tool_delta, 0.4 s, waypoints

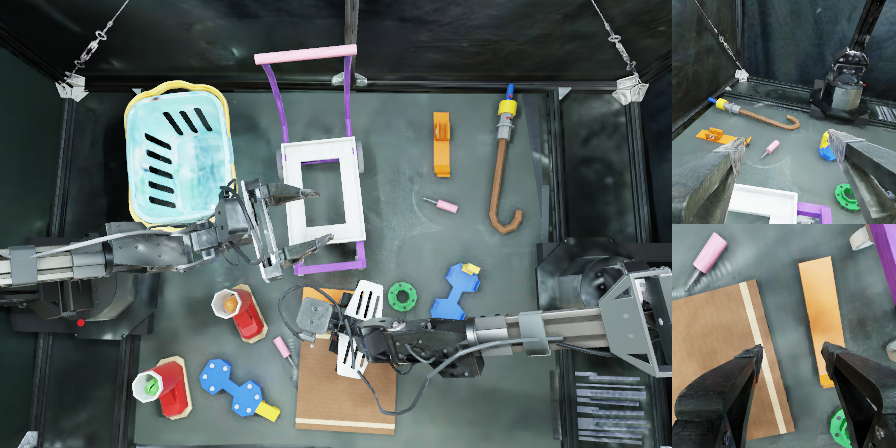R -5 787 -60, -40 91 7, 27 5 96, 44. L -36 619 103, 97 2 26, 26 -12 -96, 59. Camera 866, -1 99 15, 100 1 0

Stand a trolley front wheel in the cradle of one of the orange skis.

R475538495504502478509 L500500500500500500500
